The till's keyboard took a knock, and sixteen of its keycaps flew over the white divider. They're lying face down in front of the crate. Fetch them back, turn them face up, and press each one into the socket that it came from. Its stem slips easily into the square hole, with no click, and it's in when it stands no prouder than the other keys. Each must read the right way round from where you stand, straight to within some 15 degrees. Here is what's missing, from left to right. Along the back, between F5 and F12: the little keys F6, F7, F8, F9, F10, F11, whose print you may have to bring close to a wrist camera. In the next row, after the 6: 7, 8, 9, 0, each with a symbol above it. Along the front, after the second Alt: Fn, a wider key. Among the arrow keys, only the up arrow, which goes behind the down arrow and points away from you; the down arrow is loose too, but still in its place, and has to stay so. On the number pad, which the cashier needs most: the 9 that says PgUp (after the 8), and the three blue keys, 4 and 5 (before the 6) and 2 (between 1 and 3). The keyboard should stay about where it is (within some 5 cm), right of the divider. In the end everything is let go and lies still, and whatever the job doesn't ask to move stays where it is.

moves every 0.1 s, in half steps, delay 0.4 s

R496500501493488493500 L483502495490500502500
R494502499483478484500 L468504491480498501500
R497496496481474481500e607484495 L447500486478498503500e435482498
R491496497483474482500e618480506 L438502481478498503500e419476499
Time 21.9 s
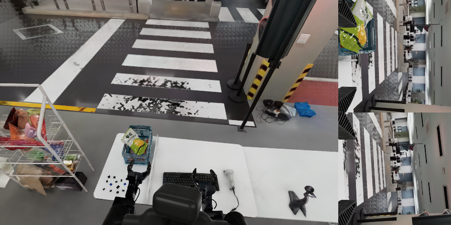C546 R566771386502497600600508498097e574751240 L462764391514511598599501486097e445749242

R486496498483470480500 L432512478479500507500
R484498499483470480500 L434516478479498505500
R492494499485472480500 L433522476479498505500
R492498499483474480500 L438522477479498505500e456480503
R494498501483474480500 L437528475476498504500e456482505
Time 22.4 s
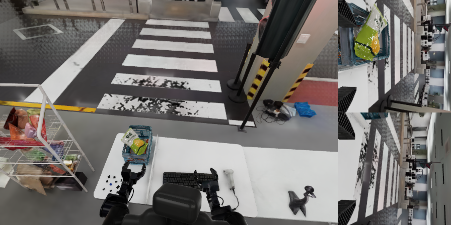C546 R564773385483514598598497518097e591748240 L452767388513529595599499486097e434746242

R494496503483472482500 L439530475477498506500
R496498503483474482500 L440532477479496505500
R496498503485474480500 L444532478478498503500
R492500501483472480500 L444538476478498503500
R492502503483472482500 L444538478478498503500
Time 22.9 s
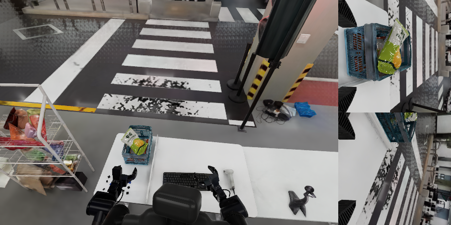C546 R561775384463535586589486544097e608744247 L437774381512549587599499487097e425742242

R494500503483472482500 L448542476476498504500
R496504503483474480500 L448542478476498504500
R497504505483474480500 L452544477478498503500
R494506501483472482500 L452546477478498503500
R496506503483472480500 L456550477476498504500
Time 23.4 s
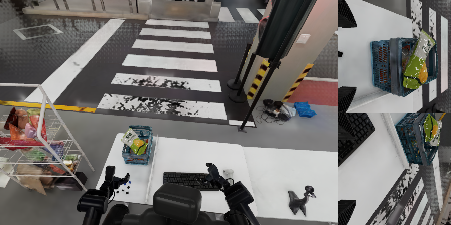C546 R559777383451555567573483567097e621739262 L425784375509566575599499489097e419740246

R496508503483472480500 L456550479476498504500
R497504505483474482500 L465550481478498501500
R499504504485480484500 L473544484482498501500
R499502506490484487500 L480536487486498502500
R498514502490484489500 L486530490486500502500e477488524
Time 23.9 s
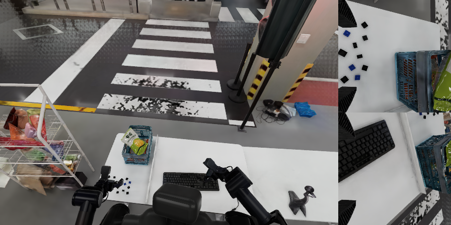C546 R558780382448573543551486585097e629731281 L413797368506580560600500490097e412738252

R498522500490484489500 L489526492486500502500e476486526
R496522499491488491500 L487522494488500502500
R494518501493490493500 L493518495490500500500
R498514500495492495500 L495514497492500501500
R498514500493488493500 L496512499490498502500
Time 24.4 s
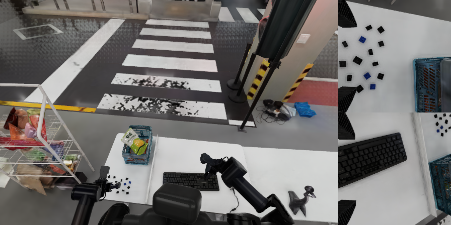C546 R558782382451584525534491594097e630725296 L408806365504588547600500492097e408737259

R498514500490484489500 L497514496488498502500e483492533
R498514500488484490500 L496512503488500502500e478486538
R498510500493488493500 L492512499490500502500
R501504504497496496500 L498506500
hold
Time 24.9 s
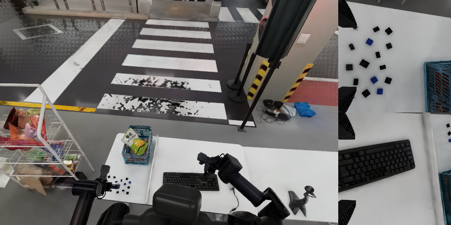C546 R557787382455588514524496597097e628724302 L406810363503592539600500493097e406736264

hold
hold
hold
L482506501500516500460
L464514502500530500460
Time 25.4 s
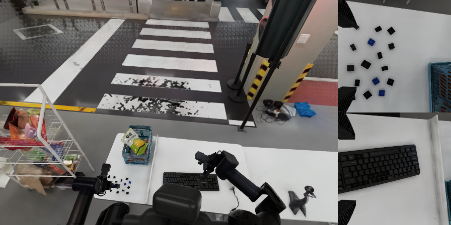C546 R557788382458591508518500598097e626722307 L406812363503594534600500493097e402734269

L443524495497534505460
L448532488496536503460
L446536492498536502468
L450538490496532501478
L466528489496520501490
L475524496498516502500
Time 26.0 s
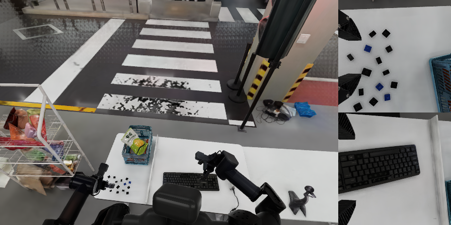C546 R557788382458591508518500598097e626722307 L399814365510594534596500472055e393722271

L484524500500516500500
L484524499500514500500
L486518498500512500500
L490514500500512500500
L492514501500514500500
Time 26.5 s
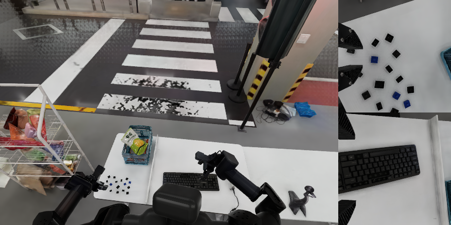C546 R557788382458591508518500598097e626722307 L390821364517594530587500451029e389714275

L496514501500516500500
L498516500500516500500
L498516500500518500500
L500510500500510500500
L502504500
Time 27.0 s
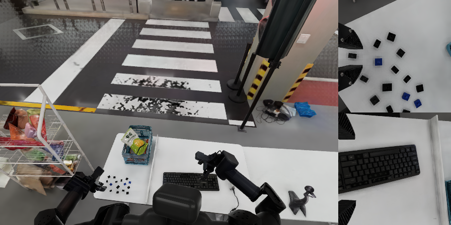C546 R557788382458591508518500598097e626722307 L387825364520594528581500441029e389715278

hold
hold
hold
hold
hold
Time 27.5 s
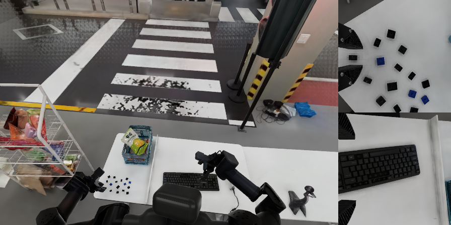C546 R557788382458591508518500598097e626722307 L386827364522594526575500434029e390716280

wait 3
L500508500500502500491
L500514500500502500491
L500512500500502500493
L498510500
L498510500
L500512500500502500500
L500510500
L498506500
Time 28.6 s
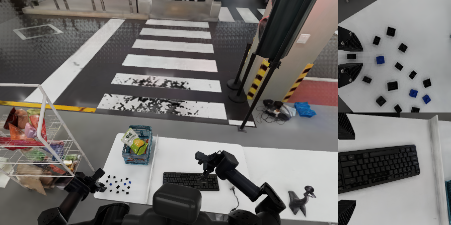C546 R557788382458591508518500598097e626722307 L387829364523594525574500433021e391718280

L498504500500502500500
hold
hold
hold
hold
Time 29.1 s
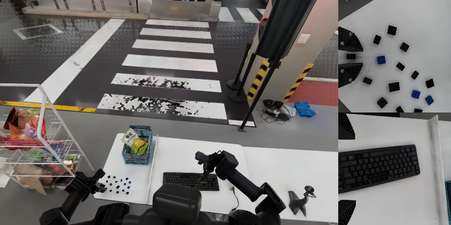C546 R557788382458591508518500598097e626722307 L387832364523594525574500432020e392720281

L500502500
L500504500
hold
hold
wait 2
L500502500
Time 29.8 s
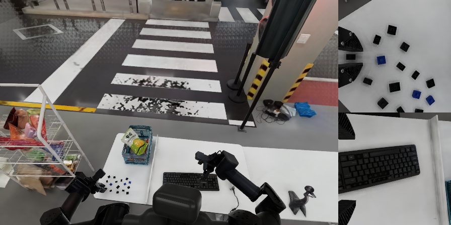C546 R557788382458591508518500598097e626722307 L387832364523594525573500432020e392720281

L500504500
L500504500
L500504498
L501504496
L501504496
L501504496
L501504496
L501504496
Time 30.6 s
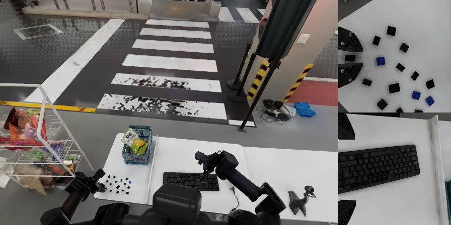C546 R557788382458591508518500598097e626722307 L386832364523594525573500432020e392721281

L501504496
L501504496
L501504496
L501504496
L501504496
L501504496
L501500496
L501496496
L501496494
L498496498
L496496501
L496496503
L496496503
L496496503
L498498502
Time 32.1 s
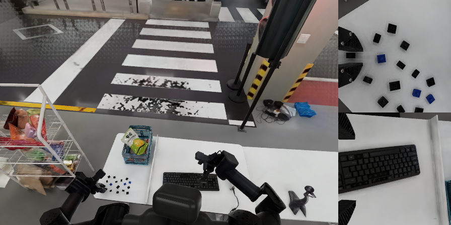C546 R557788382458591508518500598097e626722307 L387832363523594525573500432020e392720281

hold
hold
L500500500500500500486
L500500500500500500486
L500500500500500500491
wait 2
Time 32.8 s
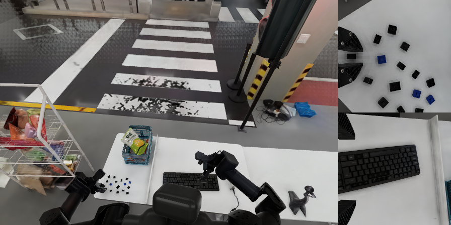C546 R557788382458591508518500598097e626722307 L387832363523594525573500432018e392720281

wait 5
R487498496492502511460 L506482501500500484500
R475496494485506523460 L514466502499498468500
R467496497485508523460 L526460510501496467500
R461496496487506520460 L549464513502496471500
R457494495487506518464 L562468510500498474500
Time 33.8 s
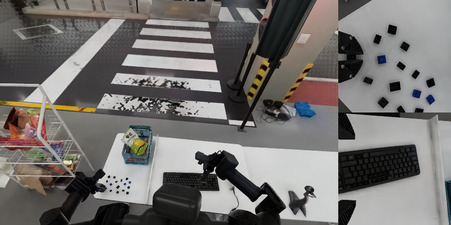C546 R556788382457590506518501598095e626723307 L388831363526593524573498432009e392720281

R461496494487506518474 L564470508500498476500
R458494492487506518486 L566472508500498474500
R460496492489506518495 L566474506500498474500
R458496492489506518500 L566474510500498474500
R459496494487506518500 L569470512500498474500
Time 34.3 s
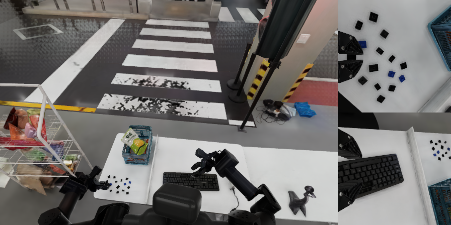C546 R547787380441581498521517596034e622727308 L398822365549584525571478433009e392720282

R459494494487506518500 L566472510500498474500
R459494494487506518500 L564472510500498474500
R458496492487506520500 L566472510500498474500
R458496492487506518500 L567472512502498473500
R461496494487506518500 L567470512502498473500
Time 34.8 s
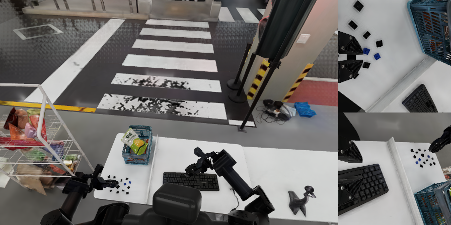C546 R536785378429570493521531593025e617732309 L415815367567570526565462435009e393723281

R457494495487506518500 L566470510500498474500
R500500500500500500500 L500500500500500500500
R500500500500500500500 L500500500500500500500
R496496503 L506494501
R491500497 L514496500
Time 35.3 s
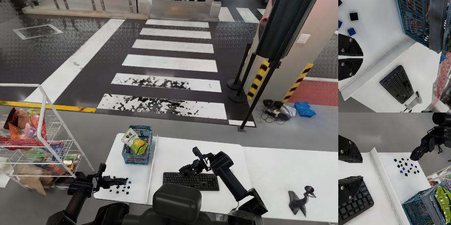C546 R525784376418556489519545587025e611737309 L432807369581552527556447436003e396727281

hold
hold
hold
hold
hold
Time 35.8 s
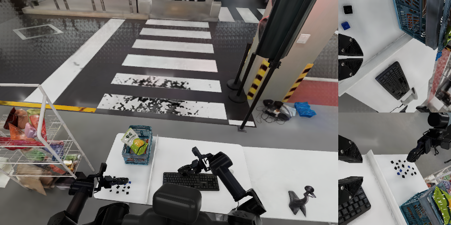C546 R524783376417555489519546587025e610737309 L434807370582550527555446436003e397728281

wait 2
L481508495502508512515
L460514488506516525515
L443516487509518531512
L443522483507518531500
L442528481505518532500
L443528483507518531500
L443530483507518531500
L442534479507520531500
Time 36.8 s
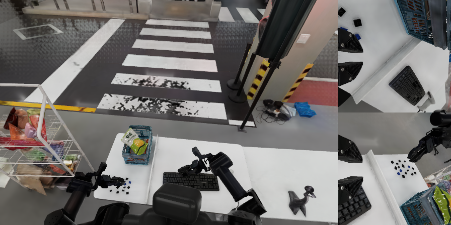C546 R524783376417555489519546587025e610738309 L425809368575562522556458428017e394724282

L446538480507518529500
L453536483504516528500
L470524487503510518500
L477520494502510514500
L476526492502510516500
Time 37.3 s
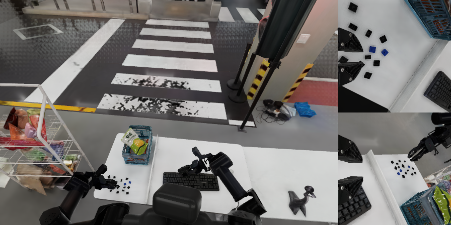C546 R524783376417555489519546587025e610738309 L411817364558580516552479417018e392720282

L481524495504508514500
L487518494502506512500
L489516494502506510500
L495508495501504504500
L495508497501506508500
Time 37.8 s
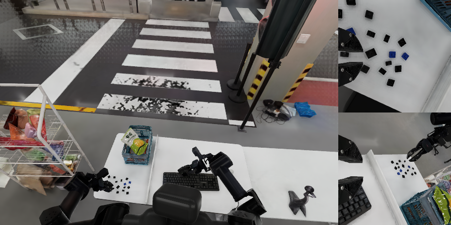C546 R524783376417555489519546587025e610738309 L404824362545588513546490412018e391719283

L494512499502508514500
L496514499504510515500
L495516497504510515500
L497510494502506510500
L501504496
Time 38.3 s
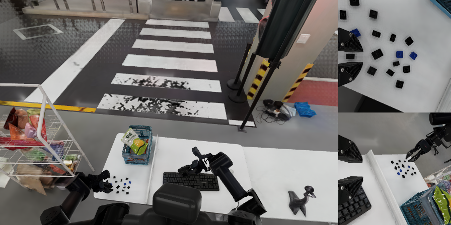C546 R524783376417555489519546587025e610738309 L401827361539591513543495410018e391719283

hold
hold
hold
hold
L497506496
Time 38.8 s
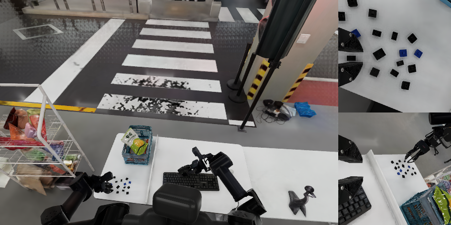C546 R524783376417555489519546587025e610738309 L401829361532594514538500408018e391719282

L497512496
L500512498
L502510500500498498500
L502508502
L502506500
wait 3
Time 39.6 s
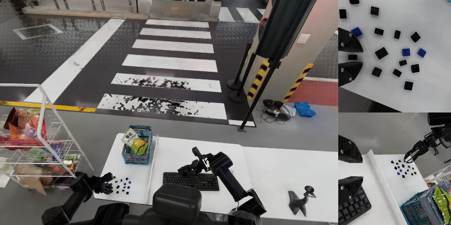C546 R524783376417555489519546587025e610738309 L400831360531594513539500408018e392720282

L504500501
L507500503
L505500503
hold
hold
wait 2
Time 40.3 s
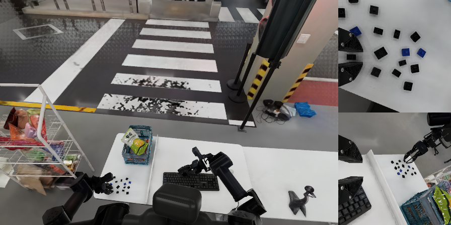C546 R524783376417555489519546587025e610738309 L401832360532594513539500408018e392721283

L500500498500500500488
L500500498500500500488
L500500500500500500492
hold
hold
hold
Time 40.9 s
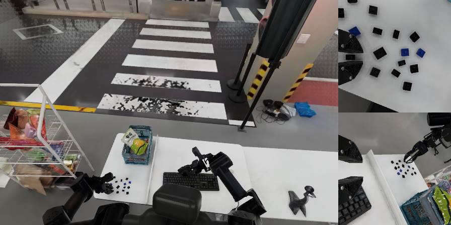C546 R524783376417555489519546587025e610738309 L401832360532594513539500408012e392721283

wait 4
R494498499497502505500 L504484501496496486500
R488498498494504511500 L508470501493492471500
R479498497492504511500 L524462512495488468500
R475498496492502511500 L543462516493488471500
R479496497495502509500 L543470514497494478500
R481498497493502509500 L545472513497494478500
R477496496493502509500 L557468513494492473500
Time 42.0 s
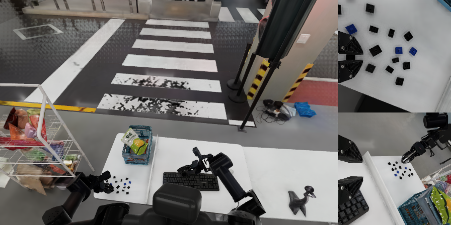C546 R522783376414551489518550585025e609739308 L404828360544589511541491409009e393722284

R479498495495502507500 L547474513497492478500
R479498497493504507500 L547474513497492480500
R475496498491504509500 L558470511494492475500
R479498495495502509500 L550476510495494479500
R479498495495502509500 L547474513497494478500
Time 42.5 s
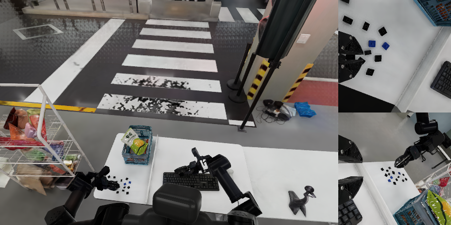C546 R517782375411543488516556582025e605741308 L416820363562578511544477413009e395724285

R477498497493502509500 L557466515496492472500
R479498497495502509500 L548476511496494476500
R479496497493502509500 L549474513497494478500
R477496496491504509500 L555468516494490473500
R479496495495502507500 L548474511495494479500
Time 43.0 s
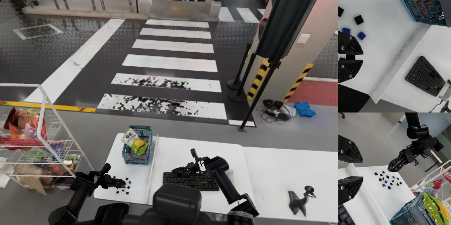C546 R512782374407536488513561578025e602743307 L429813365576564512543463418009e397727285

R481498497495502507500 L546474511497494478500
R475496498494504511500 L557466513496492472500
R479498497493502509500 L548474511495494479500
R479500495493502507500 L546472511495494479500
R477496496493502509500 L555462516496492472500
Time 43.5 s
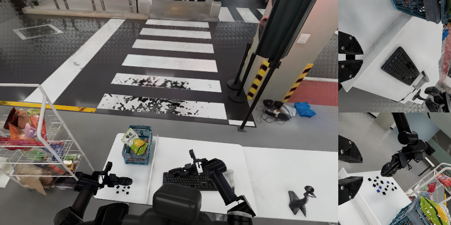C546 R507781373405528488510566575025e598745306 L442806368587547514539451422009e400732286

R479496495495502509500 L548472509497494478500
R479498497495502509500 L546470509495494479500
R475496498493504509500 L552462512494492473500
R479496495493502509500 L548470509496494476500
R481498495493502509500e496500501 L544470509495492479500
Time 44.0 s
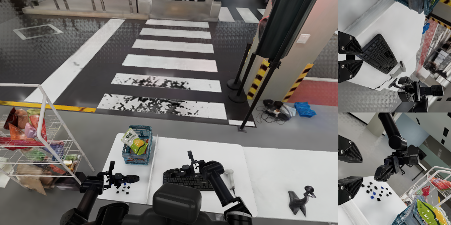C546 R501780373403520489507570571025e594747306 L455798371594528518532439427009e404736286

R477496497493504509500e496500501 L549462513494490475500
R481502495495502505500 L543468505497494478500
R479498495495500507500 L539466506495494479500
R479498495495502509500 L538460508494494477500
R479498493495502509500 L537462506497494478500
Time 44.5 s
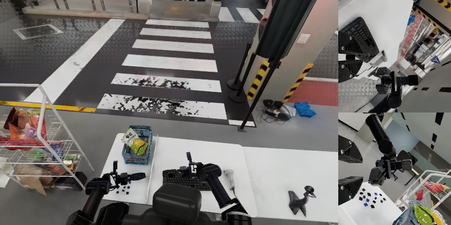C546 R496779372401511491503574567025e591749305 L467790374597508524522430432009e409741285

R487500496497500505500 L519480505498496488500
R490498500497500505500e505496507 L512482502496496490500
R490496500e507494507 L512478502496496488500
R491504497498500500500 L514478500498498488500
R491500497498500502500 L510482502499498492500
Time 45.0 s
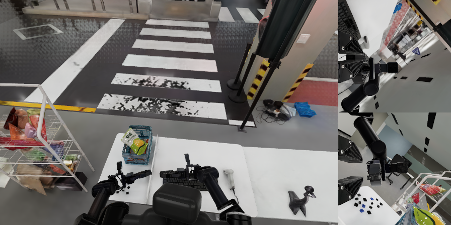C546 R492779371400505492499577564025e589750304 L477781376595491529512424436009e414745283

R491498497499502504500 L509484503499498494500
R491498497 L508486501499498494500
R491500497496500503500e505496507 L506488501497498492500
R492496499e508494511 L506488501497498492500
R496504499 L506490501499498494500
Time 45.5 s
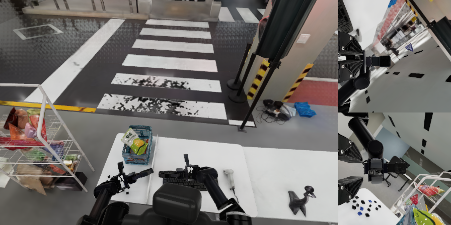C546 R490779371400502493498578562025e589749305 L480776376594484531507422438009e416746281

L504494499
hold
hold
hold
hold
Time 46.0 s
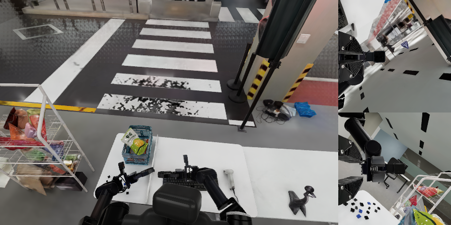C546 R489779370400501494497579561025e589749305 L481773377592479532504421439009e417747281

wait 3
R500498502514500502500 L500502500484500500500
R501496504529500504500 L500504498469500499500
R500498500535500503500 L497504496465500499500
R500500498535500503500 L499506496465500499500
R500500498535500503500 L499504494465500497500
R500502500535500503500 L497504496465500497500
R502502500533500503500e508498501 L495506497465502499500
R500500500533500501500e509496503 L495506497465502499500
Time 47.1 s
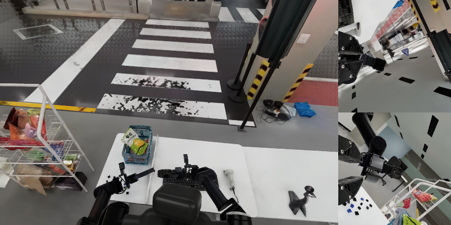C546 R488777372400500494495565576025e589749304 L482774377592485537503410457009e416746279

R502502500535500501500 L496504499467500499500
R500498502535500503500 L496506499467498497500
R500500502535500503500 L498506498465500497500
R498500502535500501500 L496506499465500497500
R500502502518500501500 L496502501480500499500
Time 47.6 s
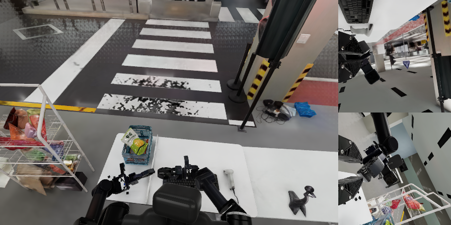C546 R488777372400500494494537593025e590750303 L482775375592496539501401488009e415745280

L498504500494500501500e490494502
Le490494502
hold
hold
hold
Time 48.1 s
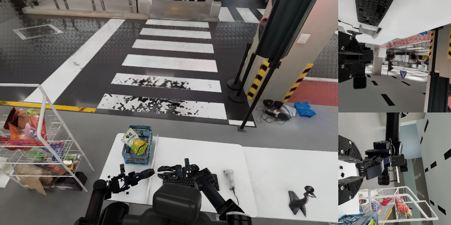C546 R488776373400500494494513599025e588750304 L482776375592504540499401512009e415746281

hold
R488498500
R478496499
R479498497
R483500497
R484500499e504494512
R484500499e504492514
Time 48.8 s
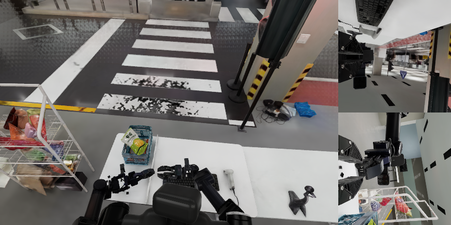C546 R487776373400499494494513599025e587750304 L482776375592504540499401512009e414745281

R490504498
R490502498
R488500498
R488500498
R491500497
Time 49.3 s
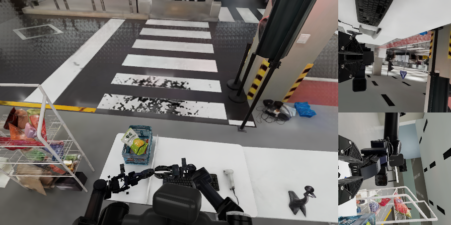C546 R483775373400499494494513599024e587749306 L482776375592504540499401512009e414745281

R493500495e503496508
R493500495e505496507
R493502493
R493502493
R495500493
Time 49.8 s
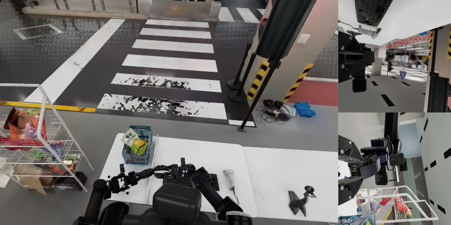C546 R482775374400500495495513599024e586749306 L481776375592504540499401512009e414745281

R495500493
R495500493
R495500493
R495500493
R495500493
R495500493
R495500493
R501498494
R505498493
R509498495
R508500497
R506500499
R504502499500500500484
